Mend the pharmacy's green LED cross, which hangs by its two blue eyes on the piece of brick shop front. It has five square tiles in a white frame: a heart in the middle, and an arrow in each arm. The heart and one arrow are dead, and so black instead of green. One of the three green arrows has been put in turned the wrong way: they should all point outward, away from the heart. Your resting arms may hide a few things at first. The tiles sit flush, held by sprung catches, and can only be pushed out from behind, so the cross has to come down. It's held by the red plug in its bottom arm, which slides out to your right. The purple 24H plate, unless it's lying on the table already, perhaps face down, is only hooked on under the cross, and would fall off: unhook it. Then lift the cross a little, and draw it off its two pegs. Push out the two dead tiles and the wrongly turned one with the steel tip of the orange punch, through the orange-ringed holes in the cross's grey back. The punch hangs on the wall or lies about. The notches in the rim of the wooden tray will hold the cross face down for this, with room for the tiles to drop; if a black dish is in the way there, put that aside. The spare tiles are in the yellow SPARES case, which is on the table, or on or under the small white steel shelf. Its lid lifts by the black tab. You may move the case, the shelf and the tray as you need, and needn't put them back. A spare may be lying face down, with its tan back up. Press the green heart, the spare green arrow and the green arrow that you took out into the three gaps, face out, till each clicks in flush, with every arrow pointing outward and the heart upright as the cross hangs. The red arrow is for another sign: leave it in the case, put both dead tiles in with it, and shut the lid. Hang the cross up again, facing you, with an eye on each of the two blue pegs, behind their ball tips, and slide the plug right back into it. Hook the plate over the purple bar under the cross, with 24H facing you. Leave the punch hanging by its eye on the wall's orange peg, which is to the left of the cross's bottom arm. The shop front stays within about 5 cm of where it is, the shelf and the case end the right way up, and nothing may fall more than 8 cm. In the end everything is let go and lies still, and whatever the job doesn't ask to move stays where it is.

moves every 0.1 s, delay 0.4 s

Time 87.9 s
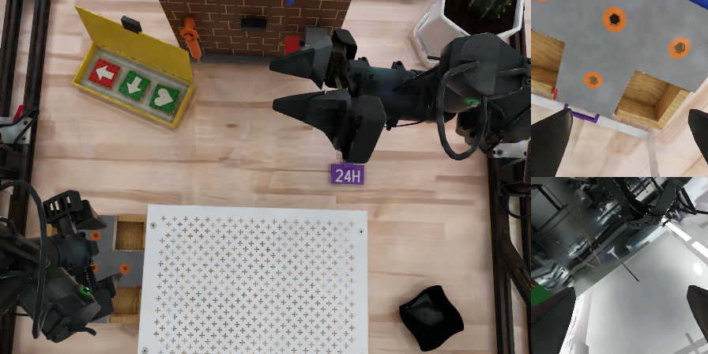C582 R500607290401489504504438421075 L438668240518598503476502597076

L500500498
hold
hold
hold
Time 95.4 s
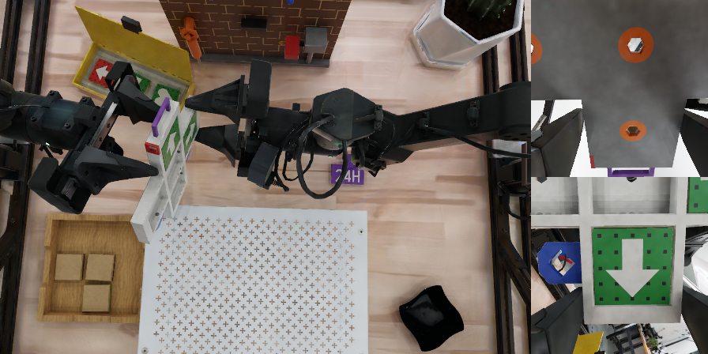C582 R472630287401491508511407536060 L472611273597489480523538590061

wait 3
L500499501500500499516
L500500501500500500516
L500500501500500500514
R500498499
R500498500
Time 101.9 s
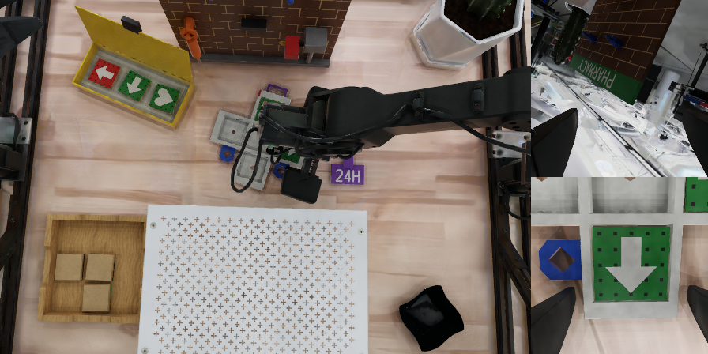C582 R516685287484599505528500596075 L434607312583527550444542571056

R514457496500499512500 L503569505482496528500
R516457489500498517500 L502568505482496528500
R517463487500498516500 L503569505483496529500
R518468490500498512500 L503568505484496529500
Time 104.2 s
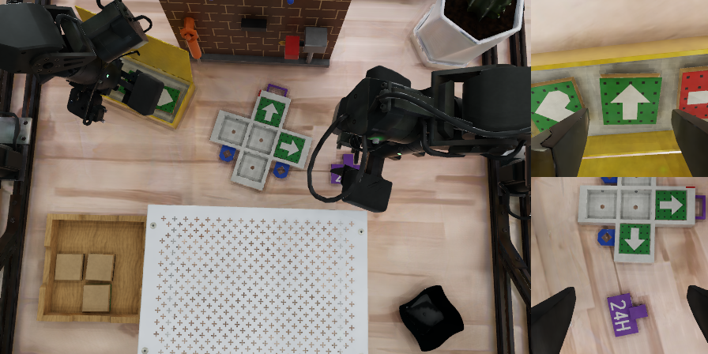C582 R527652282457590505523506597075 L437680318509598519411499546053

L500503499500499500494
L500500500500500500488
L499501500500500501488
L500500500500500500488
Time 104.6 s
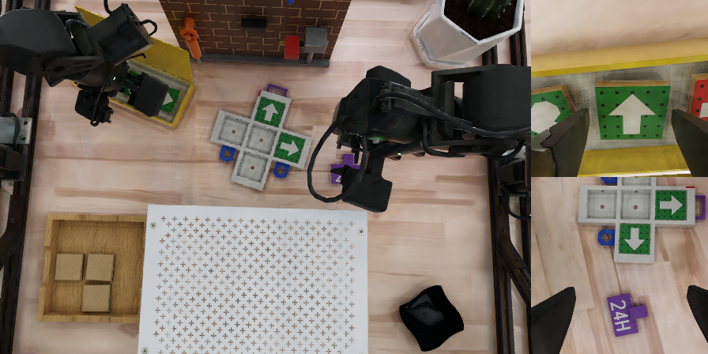C582 R527652282457590505523506597075 L437684318509598519411500546051

L500500499500500500494
L499500500500500500494
L499500500500500501494
L500500500500500500504
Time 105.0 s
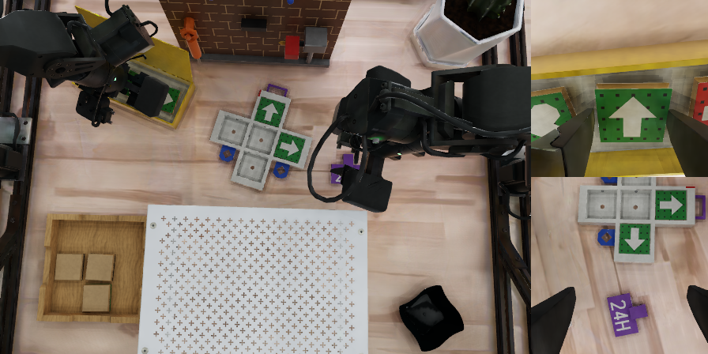C582 R527652282457590505523506597075 L437684318509598519411499546045

hold
hold
hold
hold
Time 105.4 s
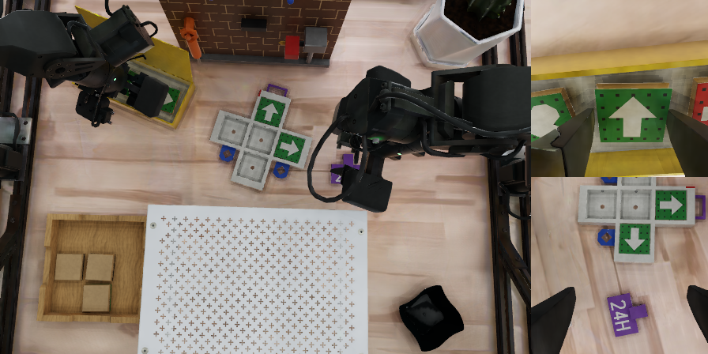C582 R527652282457590505523506597075 L437684318509598519411499546046

L500493500
L500486500
L501475500499494498500
L500468498498488498500
L502475498496476494500
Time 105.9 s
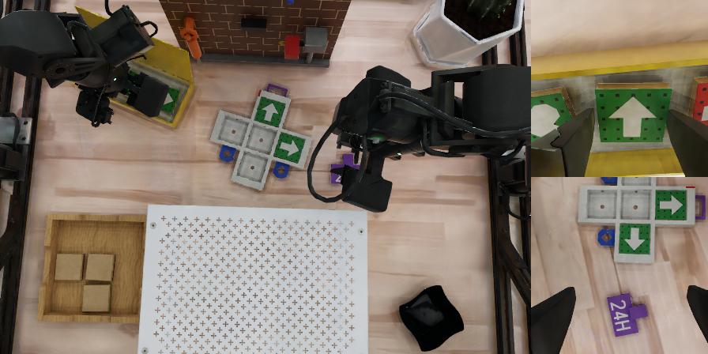C582 R527652282457590505523506597075 L437684318509598519411500546046

L503486497494466492500
L505493496493460491500
L507492496493458491500
L509493495492458491500
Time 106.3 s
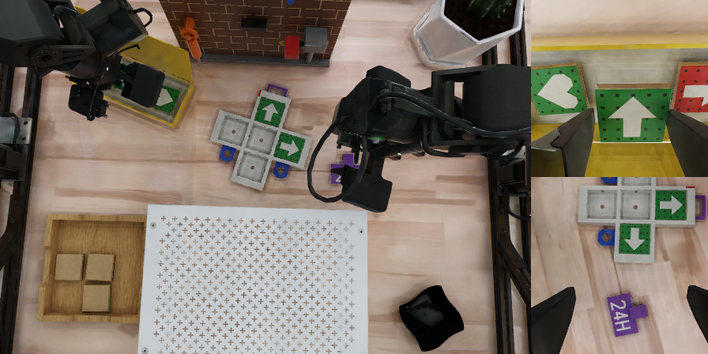C582 R527652282457590505523506597075 L437674318509598518405503531046

L510494495492458491500
L511496493492458492500
L513496493492459492500
L514496493492458492500
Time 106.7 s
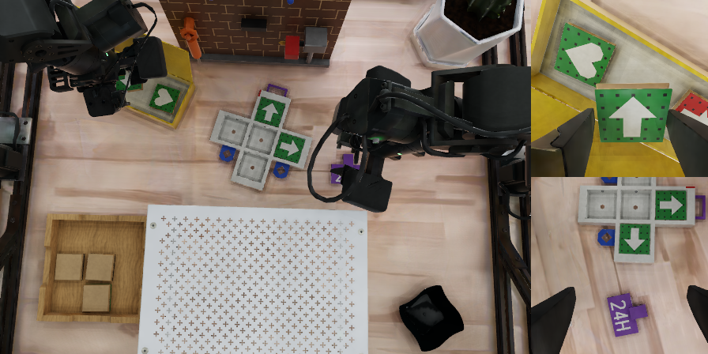C582 R527652282457590505523506597075 L439671316510598515405514473046

L515496493491459493500
L516497492491459493500
L517498492491459494500
L517498492491458494500
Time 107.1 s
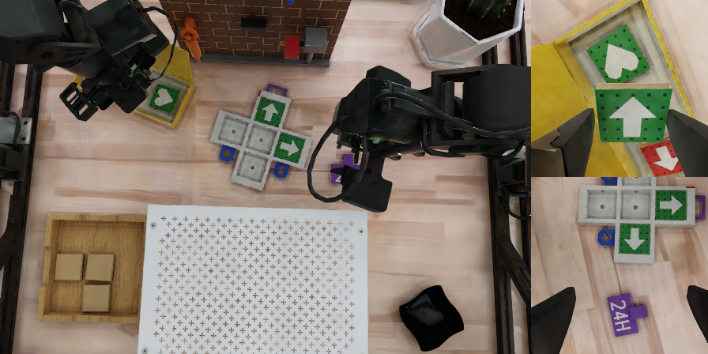C582 R527652282457590505523506597075 L443669313513598512437518425046

L518498491490458494500
L518500491490458495500
L520500492490458495500
L519501492490458495500
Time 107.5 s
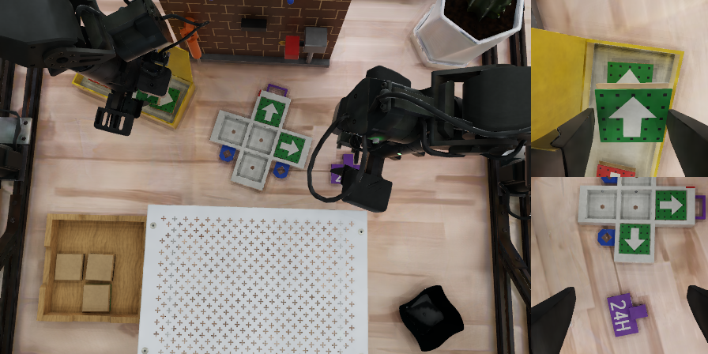C582 R527652282457590505523506597075 L449669310514599509490511401046

L519501492490459495500
L519501492489458496500
L519501492489458496500
L519503492489459497500
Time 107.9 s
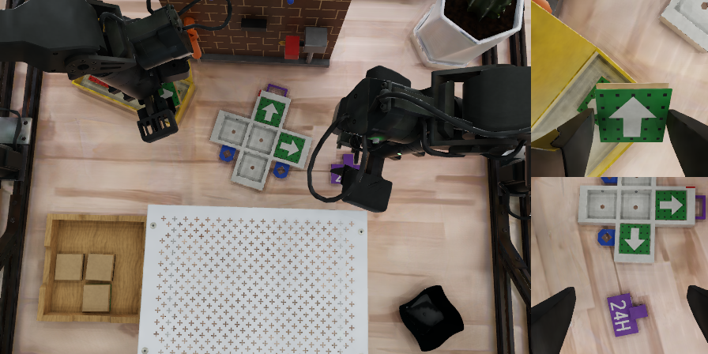C582 R527652282457590505523506597075 L456669306516599506548498412045

L519503493489459497500
L519504493489459498500
L519503493489458498500
L519503493489458498500
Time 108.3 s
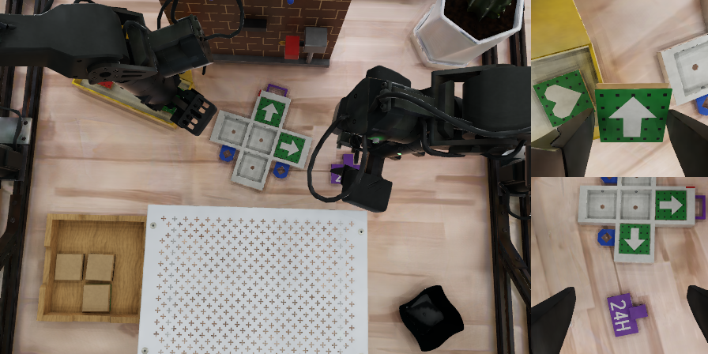C582 R527652282457590505523506597075 L464670302517598503588486454046

L518505494489459498500
L518506495489459499500
L517505495488458499500
L516506496488458500500
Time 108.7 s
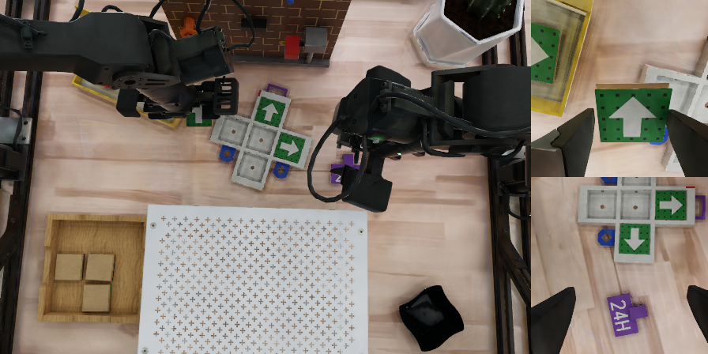C582 R527652282457590505523506597075 L471672299518598500598482512045

L516506496488459500500
L515507497489461501500
L514506497489463500500
L509505498492473500500
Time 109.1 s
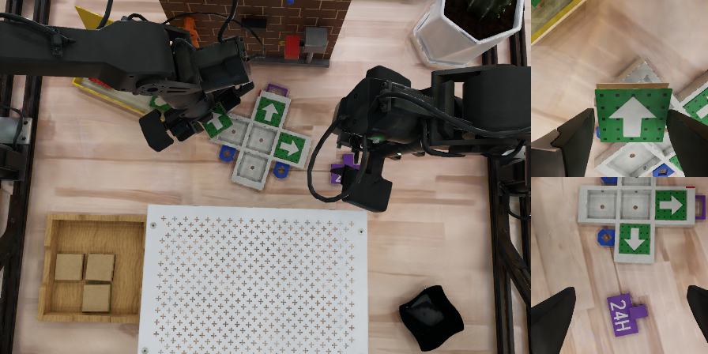C582 R527652282457590505523506597075 L478674297520598497574487566046

L507503498495482500500
L504501499498493500500
hold
hold
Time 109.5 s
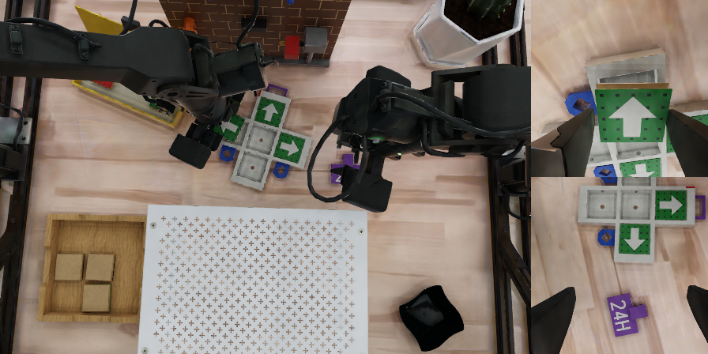C582 R527652282457590505523506597075 L483677296520598495533498594046

hold
hold
hold
hold
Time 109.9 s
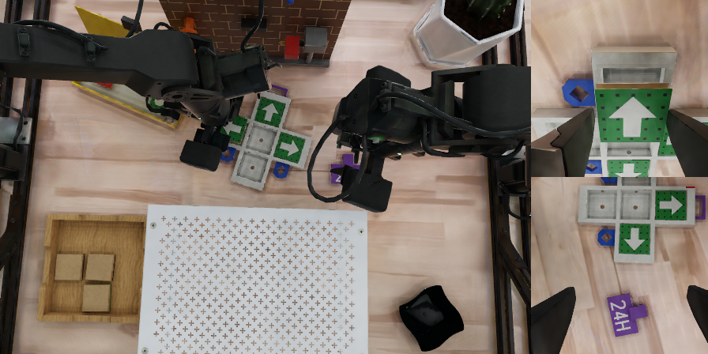C582 R527652282457590505523506597075 L484677296520598495527499596046

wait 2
L500504501500500501500
L499509501500501502500
L500511501
L500510501
L500508501
L500507501
L500504501500500501514
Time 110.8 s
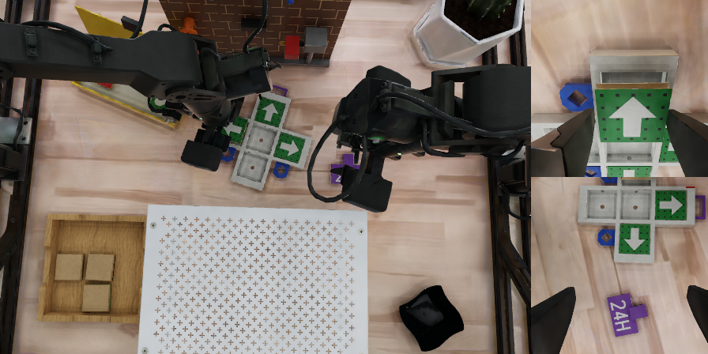C582 R527652282457590505523506597075 L484680296519598495529500596046

L499502501500500501509
L500499501500500500505
hold
hold
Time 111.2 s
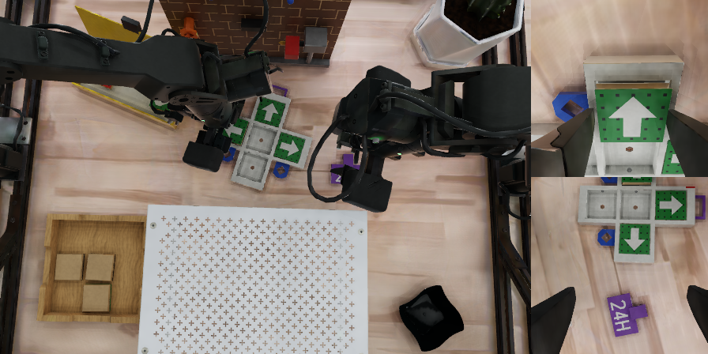C582 R527652282457590505523506597075 L484683296518598495528500596048

hold
L501497500
L502494500
L503492500
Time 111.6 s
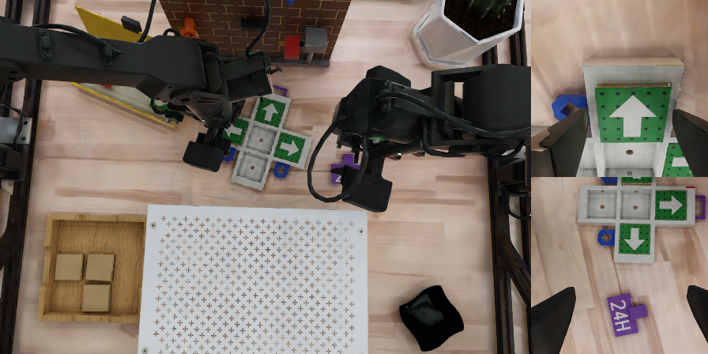C582 R527652282457590505523506597075 L484683296518598494528500596054

L503493500
L503495500500500500494
L500498500500500500494
L499500500500500500488
L500500500500500500488
L501500501500500500488
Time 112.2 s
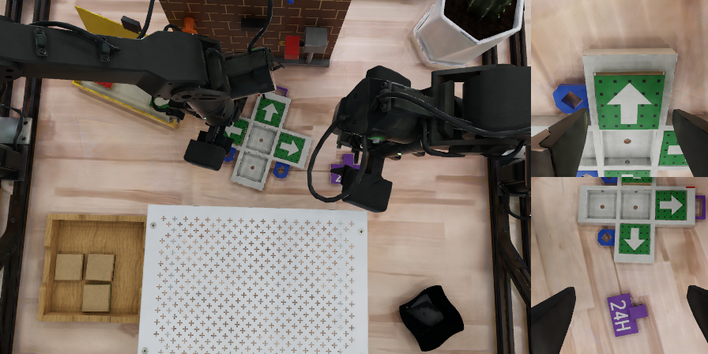C582 R527652282457590505523506597075 L485680296518598495529500596052

L501499501500500499488
L500500500500500500491
L500500499500500500495
hold
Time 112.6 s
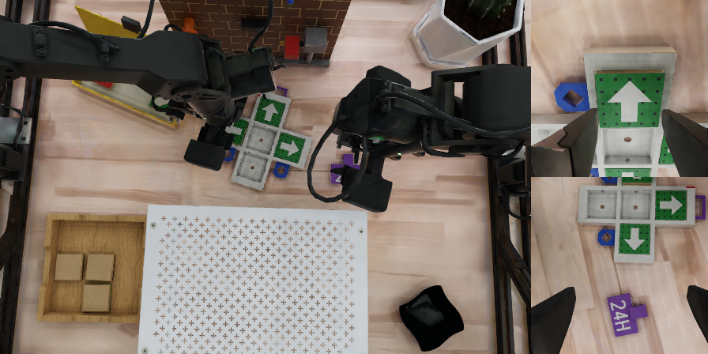C582 R527652282457590505523506597075 L485680296518598495529500596037

hold
hold
hold
hold
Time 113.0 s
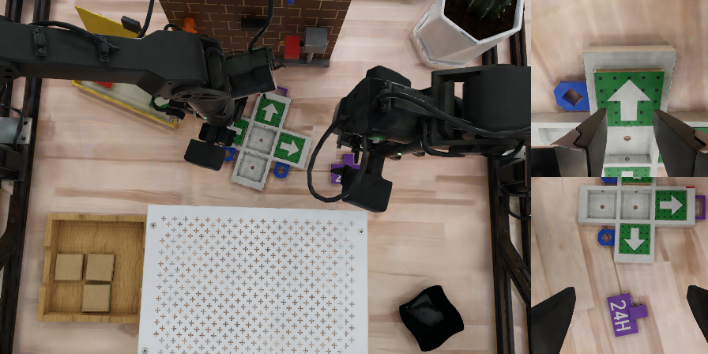C582 R527652282457590505523506597075 L485680296518598495529500596028

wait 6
L500502500
L499504499
L499504500
L500505500
L500505500
L499506500
L500505500
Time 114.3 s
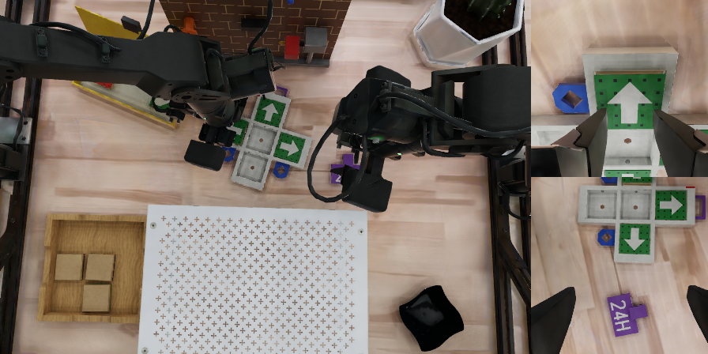C582 R527652282457590505523506597075 L485681296518598495529500596028

L500504500
L500504500
L500504501
L499504500
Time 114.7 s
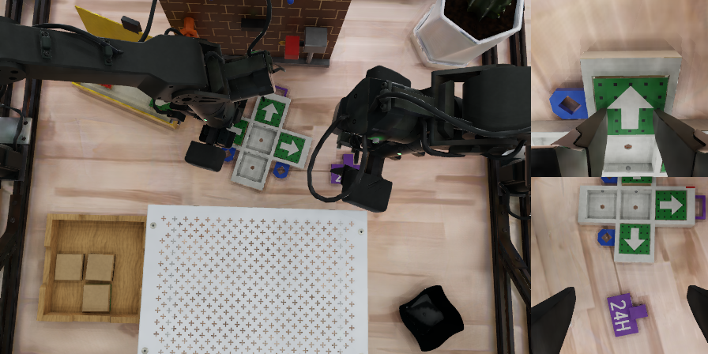C582 R527652282457590505523506597075 L485683296519598495529500596028

L499503499
L499503500
L499503500
L499503500
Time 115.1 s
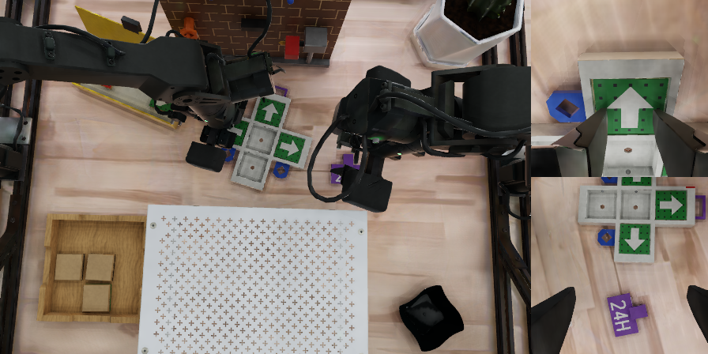C582 R527652282457590505523506597075 L485683296519598495529500596028

L499502500
L499502500
L499502500
L499502500
L499503500
L499495500
L499488500
L494477497500501501500
L491466495501502501500
L476465485503507502531
L462469477504511503531
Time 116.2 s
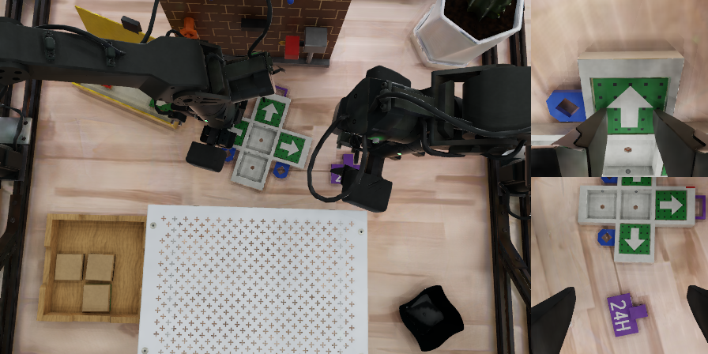C582 R527652282457590505523506597075 L485682296518598494529500596028

L452474469505515504520
L450475465505517504500
L449480460506518504500
L450483458506519504500
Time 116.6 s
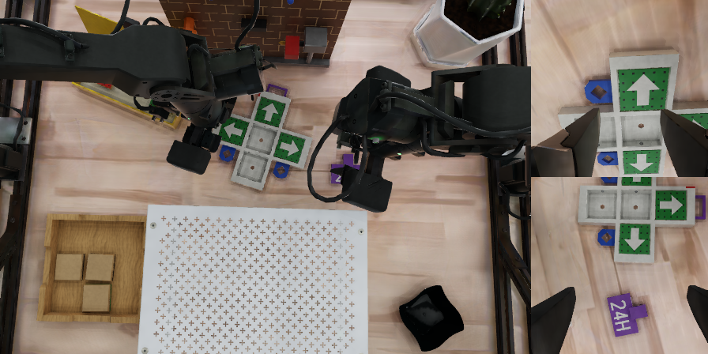C582 R527652282457590505523506597075 L476669291516599495537498593054

L451489454507520505500
L452493452507521505500
L456499449507523506500
L459504446507524506500
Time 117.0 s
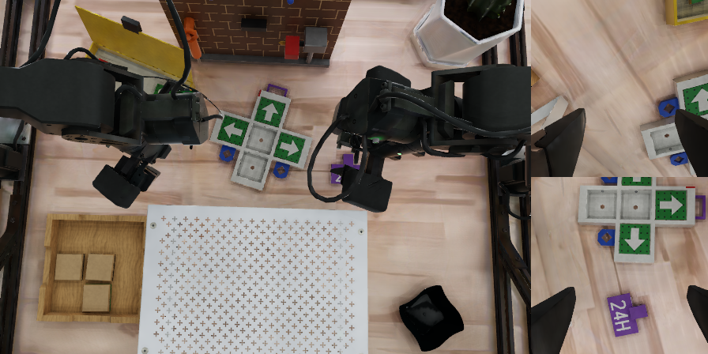C582 R527652282457590505523506597075 L456660275510600500559495580058

L464510444508525506500
L468515442509525506500
L477520441509526506500
L482523440508527506500
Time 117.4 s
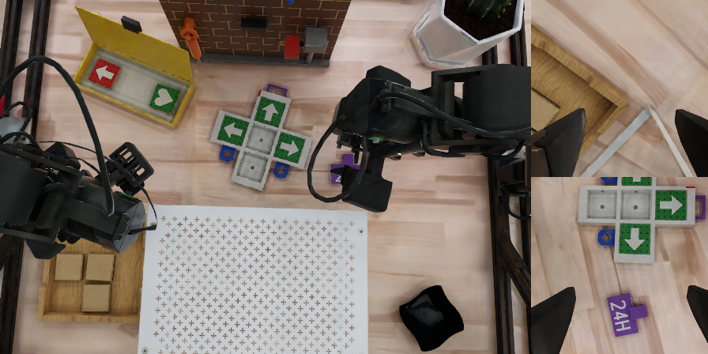C582 R527652282457590505523506597075 L437658255503600507582493557058

L491524446507525505500
L496524453507522504500
L500517468505515502500
L501511480503509501500
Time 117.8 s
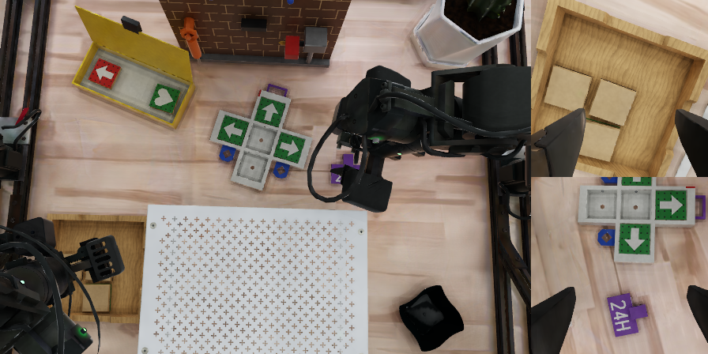C582 R527652282457590505523506597075 L426666232500598519597496523058

L502505492501504501500
L501501497
L500500500
hold
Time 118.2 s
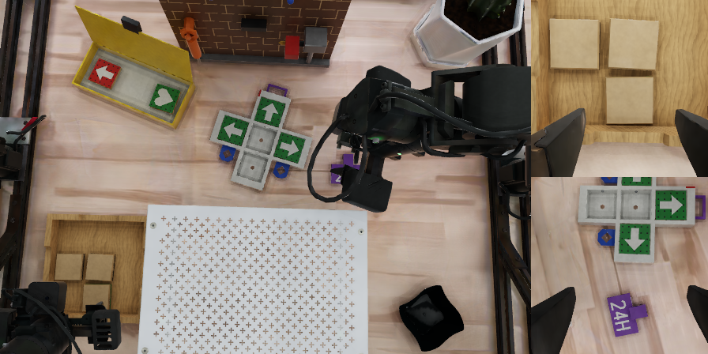C582 R527652282457590505523506597075 L425674218501597526600499500058

hold
hold
hold
hold
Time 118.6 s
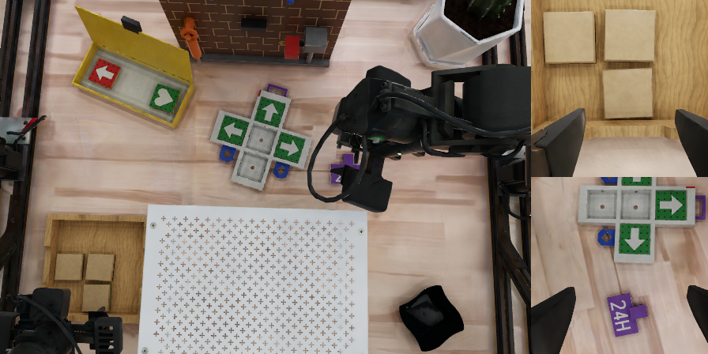C582 R527652282457590505523506597075 L425674218501597526600500498058

L500504502
L500509503500498500500
L500514504
L501518504500498500500
L500518504
L500516504
L500512503
L500510502
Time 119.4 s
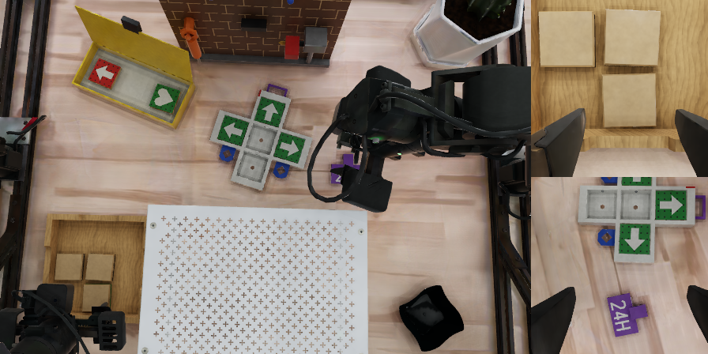C582 R527652282457590505523506597075 L425679220500596527600500500058

L500505501500500500494
L500502501500500500494
L500500500500500500488
L500500500500500500488
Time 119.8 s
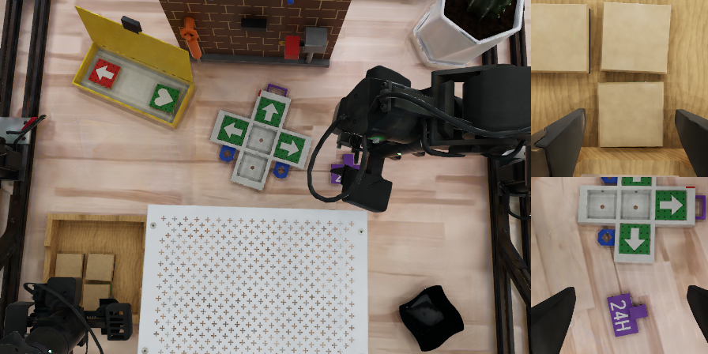C582 R527652282457590505523506597075 L425684221500597526600499501058

L500500500500500500488
L500500499500500500488
L500500500500500500494
L500499500500500500494
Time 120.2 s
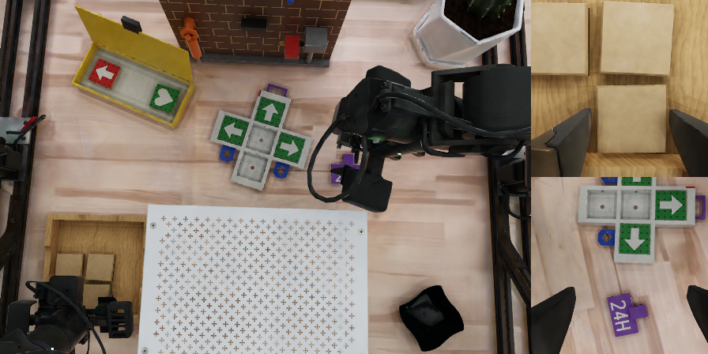C582 R527652282457590505523506597075 L425685221500596526600499502046

L501500500500500500494
L500500500500500500504
hold
hold
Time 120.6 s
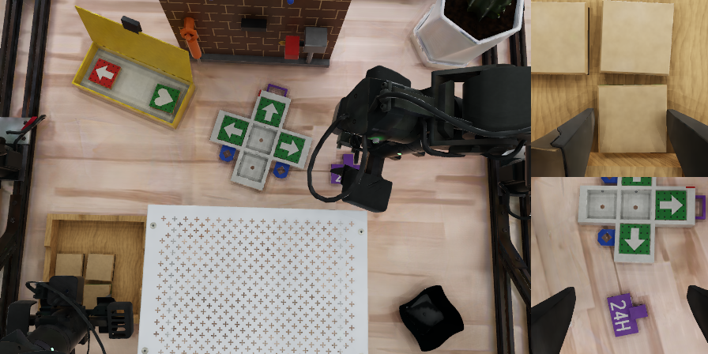C582 R527652282457590505523506597075 L425685221500596526600499502046

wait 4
R496495496504497500484 L500494500
R493491494508494501484 L500487500
R485481485518486502489 L501474502498499499500
R479475480525480502500 L501466503497500498500
R473471475531476502500 L507457513488499491500
R471472476533475502500 L512451521479499485500
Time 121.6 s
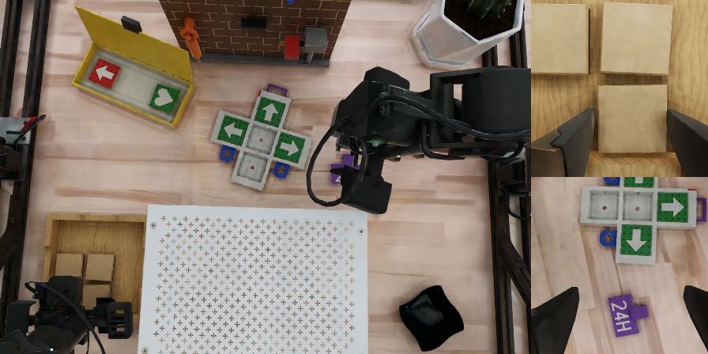C582 R525650280456590507519502598061 L425682221500596526600500501046

R470475473534475501500 L521449526471498480500
R471477472535476501500 L527449527468498478500
R470479471536478500500 L535451526467498477500
R469480470536479499500 L539455524468498476500
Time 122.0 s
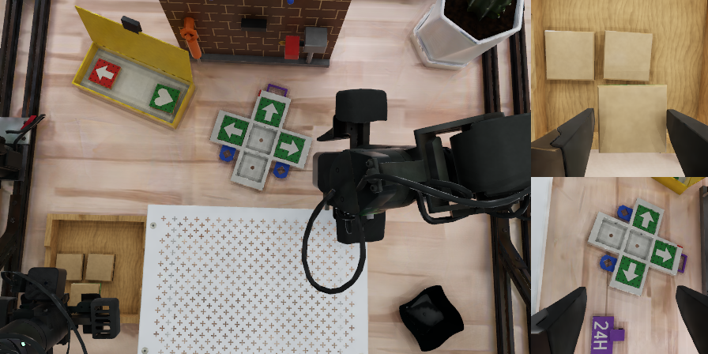C582 R515640272449582526488463592059 L428666225510599511599489504046

R468480469538481498500 L543459522467499476500
R468480469539483499500 L545462521467499476500
R469480468537486498500 L546467521468499477500
R470480469536488498500 L544471520470499478500
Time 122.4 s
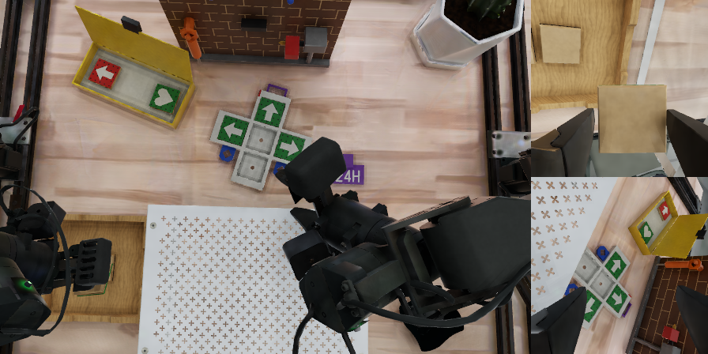C582 R502632261439566544461427556059 L442647235539586468592465518046

R479485476526492499500 L539477518473499481500
R487489485517496499500 L534482516476500484500
R494494493506499500500 L529487515479500486500
R498498498 L526490515481499487500
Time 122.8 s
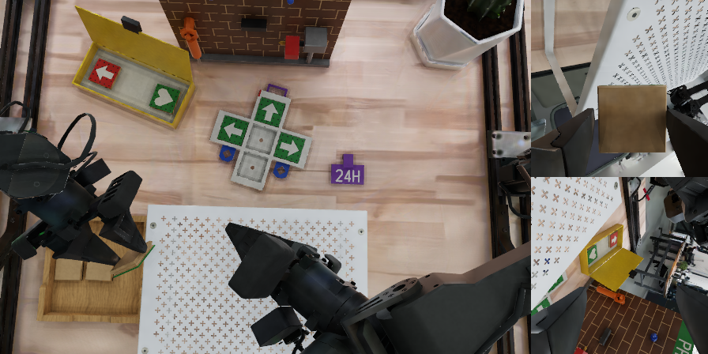C582 R489624248429542557451413503059 L460633243562548437578452540045

L520492511485499490500
L515495509489500492500
L508497504495500496500
L502500502
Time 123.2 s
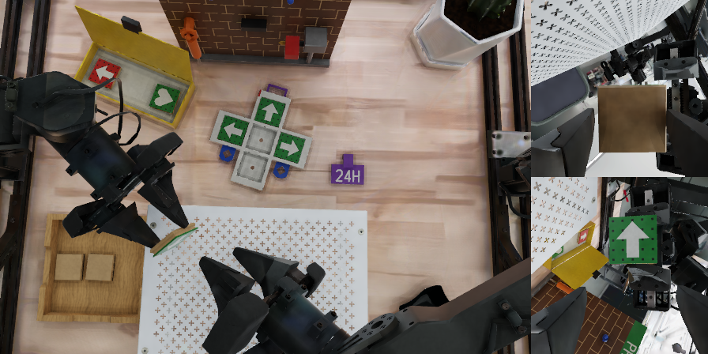C582 R486621244427534559450414487059 L473627249569513429567452557045

hold
hold
hold
R500498501
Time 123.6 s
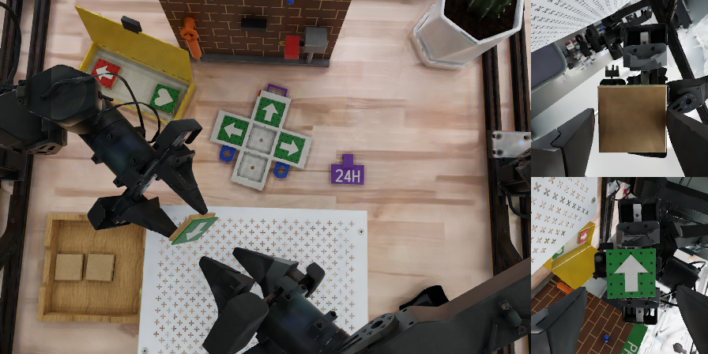C582 R486622244427534559450414488059 L477626250570501428564455562045

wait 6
R497501502
R493503504
R488506508500499499500
R485507509
R486507509
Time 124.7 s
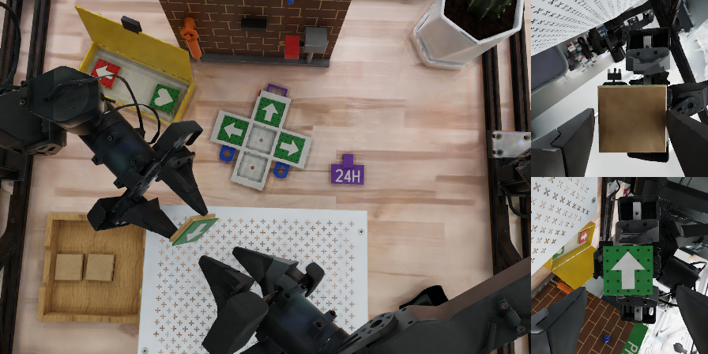C582 R485622244427534559450414488059 L477626250570501428564454562045

R488506509
R490505506
R492505505
R496503503499500500494
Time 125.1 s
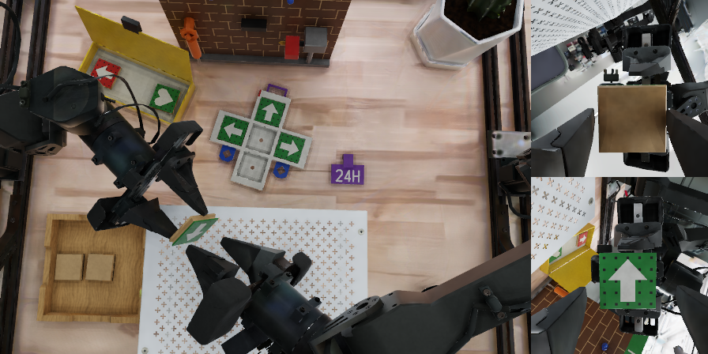C582 R480624248427535558450415487059 L477626250570501428564454562045

R498500502499500500494
R500500501500500500488
R500500500500500500488
R500501500500500500488
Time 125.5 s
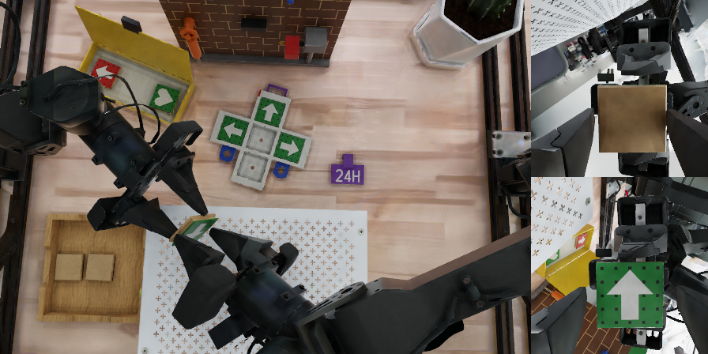C582 R477625250427535558450414488057 L477626250570501428564454562045

R500500500500500500488
R500500500500500500494
R500500501500500500494
R500500500500500500494
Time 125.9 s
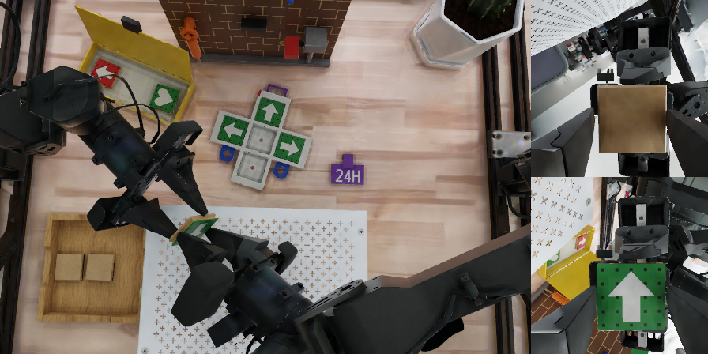C582 R477625250426535558450414488046 L477626250570501428564454562045

R500501500500500500504
hold
hold
hold
